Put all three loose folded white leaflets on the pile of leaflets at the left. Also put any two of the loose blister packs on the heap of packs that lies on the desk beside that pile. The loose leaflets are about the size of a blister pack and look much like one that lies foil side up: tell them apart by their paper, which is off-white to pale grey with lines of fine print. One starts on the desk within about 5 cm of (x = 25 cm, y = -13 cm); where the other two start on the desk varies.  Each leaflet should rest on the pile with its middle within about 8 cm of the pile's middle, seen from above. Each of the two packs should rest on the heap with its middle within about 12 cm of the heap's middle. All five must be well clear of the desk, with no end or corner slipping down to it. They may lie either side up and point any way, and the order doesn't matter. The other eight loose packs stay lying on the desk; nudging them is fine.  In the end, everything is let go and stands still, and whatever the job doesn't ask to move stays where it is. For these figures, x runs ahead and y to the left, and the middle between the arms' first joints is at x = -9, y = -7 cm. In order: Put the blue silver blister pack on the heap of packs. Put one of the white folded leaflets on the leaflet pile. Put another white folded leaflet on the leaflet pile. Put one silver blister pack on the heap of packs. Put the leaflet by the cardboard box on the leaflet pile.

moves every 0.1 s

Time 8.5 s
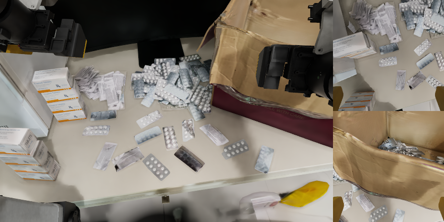C551 R554567327510555583599501487094 L444568345507588546599501484094

L507513501500505500478
L513527502499511500478
L513524501499511500489
L518524500500514500500
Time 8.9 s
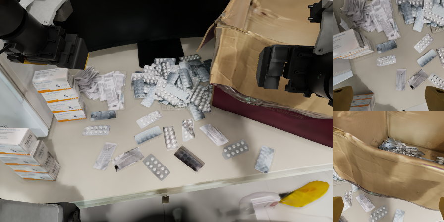C551 R554567327510555583599501487094 L445576346509590543597502478072

L521525501502516500500
L525533499500518499500
L519523498500514499500
L519523498501515499500
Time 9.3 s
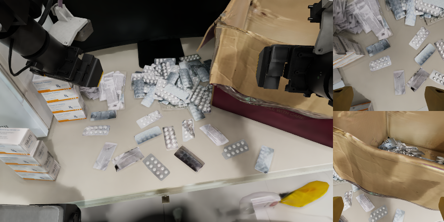C551 R554567327510555583599501487094 L450586347514590541594502465072

L521526500502516499500
L525534498501519499500
L520525497500515499500
L520525497501516499500
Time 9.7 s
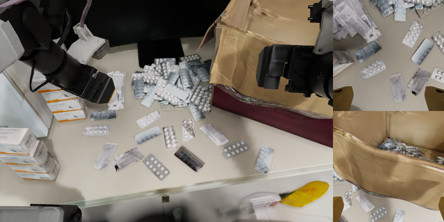C551 R554567327510555583599501487094 L455597347519590538587502452072

L522527499502517499500
L525535497501518499500
L520526496500515499500
L519528496500515498500
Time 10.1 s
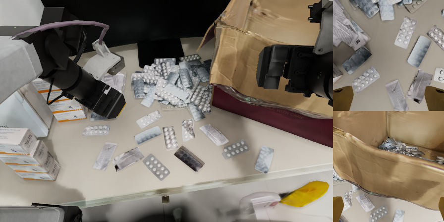C551 R554567327510555583599501487094 L461606347524590537580503440072

L521532498500516498500
L524540495499518499500
L520531494498515499500
L520531493498515499500
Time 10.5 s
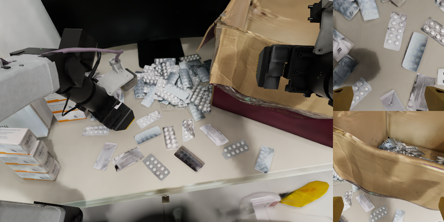C551 R554567327510555583599501487094 L465617346528590533570504429072

L521533496500516498500
L523538493499518499500
L519531491498515499500
L517525492499514498500
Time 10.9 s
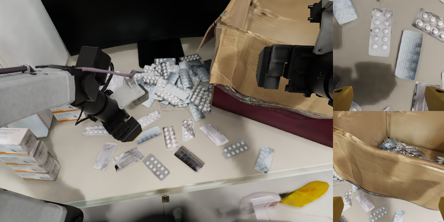C551 R554567327510555583599501487094 L470628345532590528560504420072

L516521495500512498500
L515521493500511498500
L514518493499510498500
L512515493499509498500
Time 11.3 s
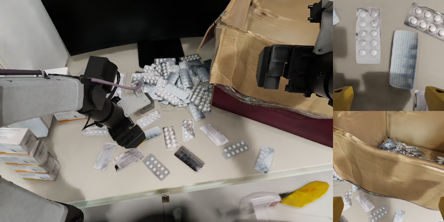C551 R554567327510555583599501487094 L473634344534590526553505415072

L511512495499508498500
L510511494499507498500
L510510495499506498500
L510510495499506498500
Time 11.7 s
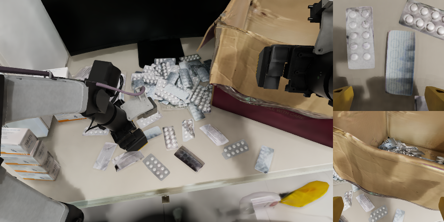C551 R554567327510555583599501487094 L474637344535590525549505413072

L510510495499506498500
L509508495499505498500
L508505495499504498500
L507503496499504497500
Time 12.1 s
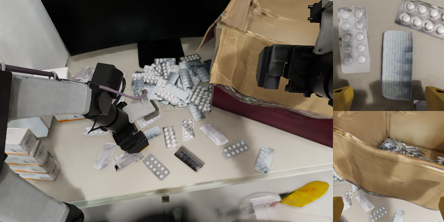C551 R554567327510555583599501487094 L475639344535590524547505412072

L507502496500503497500
L506502496500503498500
L506503496499503498500
L505501497499502498500
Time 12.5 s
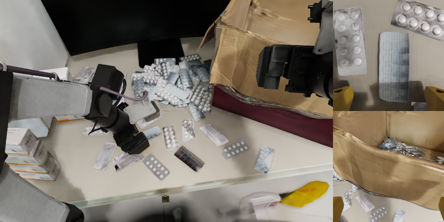C551 R554567327510555583599501487094 L476639343537590523546504411072

L504501498
L502500499
hold
hold
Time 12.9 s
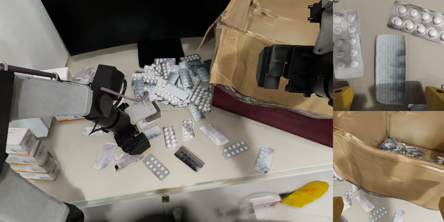C551 R554567327510555583599501487094 L477639343538590522545503411072

hold
L499507500498500501500
L499513500495500502500
L499515497494500502500
L499510497496500501500
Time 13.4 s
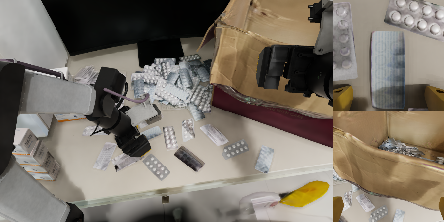C551 R554567327510555583599501487094 L477642342538591519545500411072

L498509496497501502500
L498509496498502502500
L497509496497502502460
L496509496497501503460
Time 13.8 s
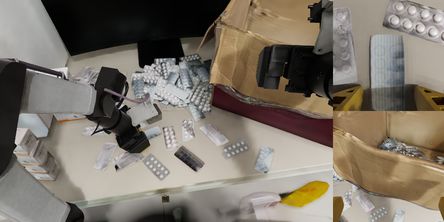C551 R554567327510555583599501487094 L478642342539590519543500410051

L495508495497500504473
L494508495497500504491
L494508495497500504493
L494508495497500504493
L494508495497499504493
L495497498500498502490
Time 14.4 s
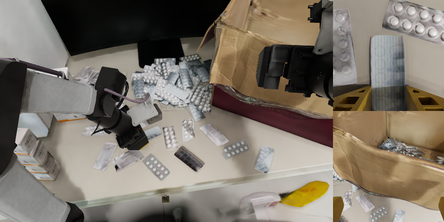C551 R554567327510555583599501487094 L478642342540590519543500410032

L496487501504497501490
L496473502510497500490
L496460504515497498490
L497467504512497499490
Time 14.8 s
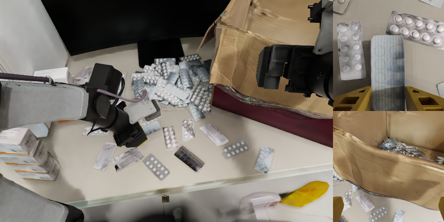C551 R554567327510555583599501487094 L478634343542586528543509410032

L497483502506497500490
L496496499
L496498499
L496497500
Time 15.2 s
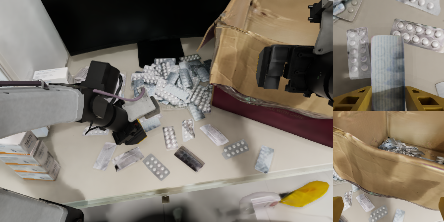C551 R554567327510555583599501487094 L478633343542586530543510410032

L496497500
L497496501
L498497501
L499498501
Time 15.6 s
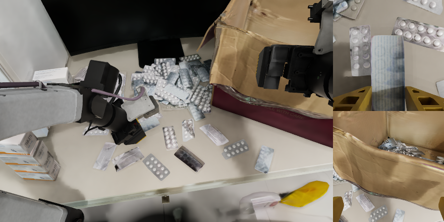C551 R554567327510555583599501487094 L477632343540586532545511411032

hold
hold
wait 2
L503491510501499499505
L506484520502497497500
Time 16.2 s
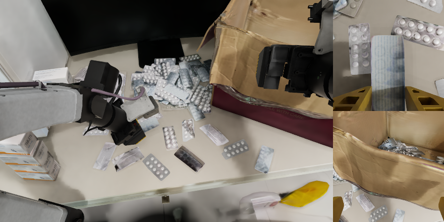C551 R554567327510555583599501487094 L477631343540586531546511412032

L509478534502497497500
L511478543501497498500
L510485538499497499500
L510492539497498500500
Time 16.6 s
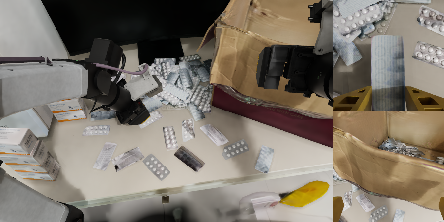C551 R554567327510555583599501487094 L480625355541585533549511413032

L511498541496498501500
L511501543497499501500
L511502542497498501500
L512502544496498501500
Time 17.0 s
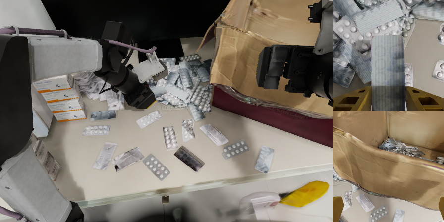C551 R554567327510555583599501487094 L483624367539587530550507414032

L512502543496498501500
L512507542496499501500
L511510538496499501500
L511512534496499501500
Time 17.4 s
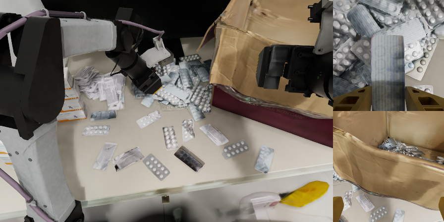C551 R554567327510555583599501487094 L487625378537589526551504414032

L508511526497499501500
L506513521497499501500
L505515516
L504517514497500501500
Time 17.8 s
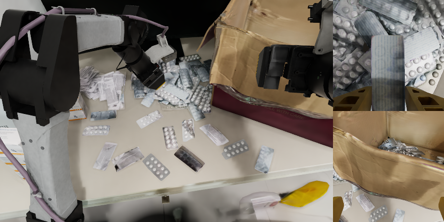C551 R554567327510555583599501487094 L489628385536590523552501415032

L503516511497500501500
L503514511
L503513510498500501500
L502512509
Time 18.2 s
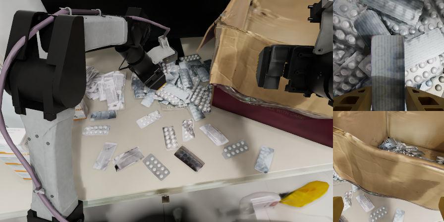C551 R554567327510555583599501487094 L489631386535591522552500415032

L502513507
L502514505
L502513505
L502512505
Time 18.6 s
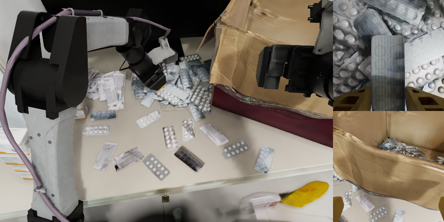C551 R554567327510555583599501487094 L489632387535591521552500415032

L502511504
L502510504
L502510504
L502510504
L501508504
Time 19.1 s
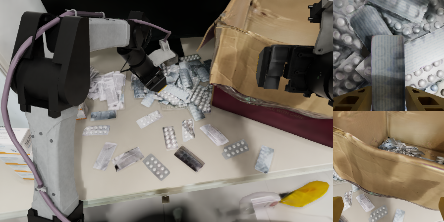C551 R554567327510555583599501487094 L489635387535592520552499415032

L501503504
L501498504
L500499502
hold
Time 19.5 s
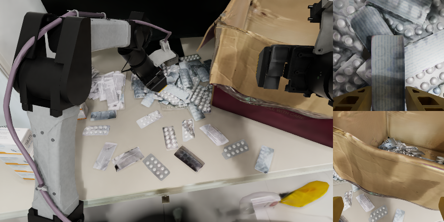C551 R554567327510555583599501487094 L490635388535592520552499415032

hold
L500500501500500500517
L500500500500500500517
L500500500500500500510
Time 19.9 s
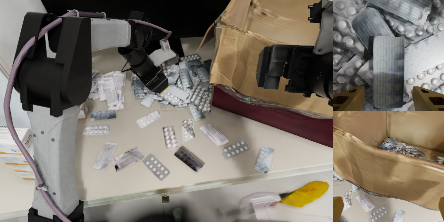C551 R554567327510555583599501487094 L490635388535591520552499415047

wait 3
L500492500501500499500
L500484500503500499500
L497475490506500498500
L493466480508501497500
L488467466507501496517
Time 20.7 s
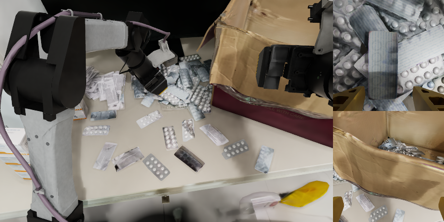C551 R554567327510555583599501487094 L489631385536590524552502415052

L486471461507502495517
L486481458504502495508
L485488455503503496500
L484489456503503496500
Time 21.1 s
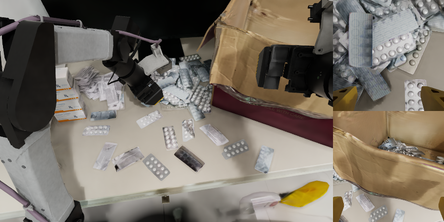C551 R554567327510555583599501487094 L485627372539588527551504414064

L484487456504503496500
L485488457505503495500
L485491456504503495500
L486493456503502495500
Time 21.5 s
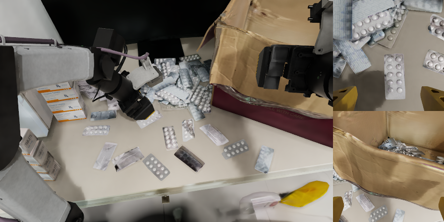C551 R554567327510555583599501487094 L480625360542586529550505414064

L487497455504502495500
L487499455504503495500
L487502455503503495500
L489509458503503495500
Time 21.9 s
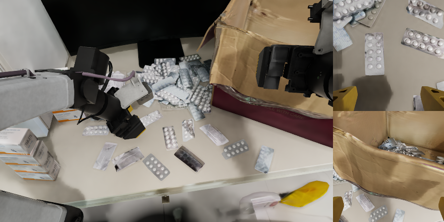C551 R554567327510555583599501487094 L475625345545583532550506413064

L490516461503503496500
L491519464503503496500
L494514472502502497500
L496513477502502497500
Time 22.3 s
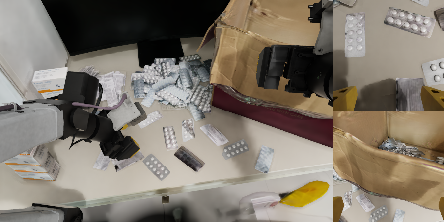C551 R554567327510555583599501487094 L472631336547582533549507413064

L497512481502502497500
L496514481500502497500
L497512483500502497500
L498509485501502498500
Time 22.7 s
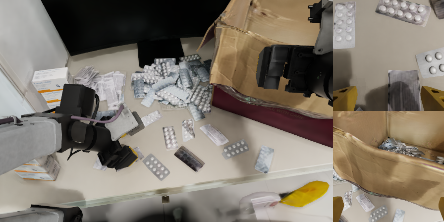C551 R554567327510555583599501487094 L470635332548581533549507413064

L499508486501502498500
L499507488502501498500
L499507488
L498508487
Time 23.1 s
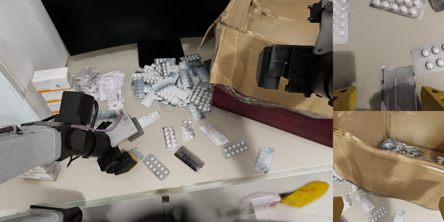C551 R554567327510555583599501487094 L470637330548580534548508413064

L498507488
L499505490
L500502492
L500501494
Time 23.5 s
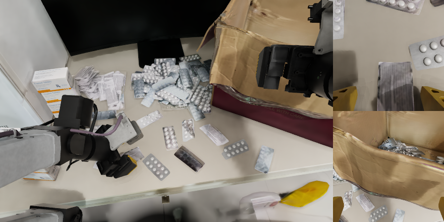C551 R554567327510555583599501487094 L470638329548581534548508413064

L500501494
L500501494
L501501495
L501501497
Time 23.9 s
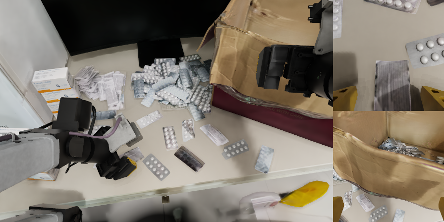C551 R554567327510555583599501487094 L470638327550580534548508413064

L500501498
hold
hold
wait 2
L500505500496500500500
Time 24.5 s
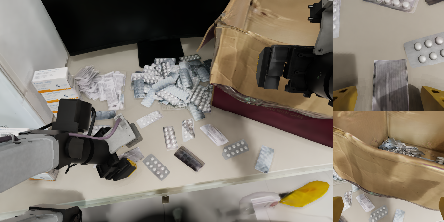C551 R554567327510555583599501487094 L470638327550580534548507412064

L500510500493500500500
L500511500492500500500
L500507503494500500500
L500504504496500501500
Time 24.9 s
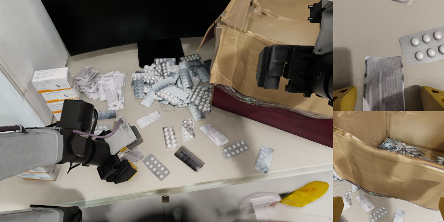C551 R554567327510555583599501487094 L470642326551581528548500412064

L499505502496500502500
L498507499497502503500
L498509497497503503500
L497508496497503503465
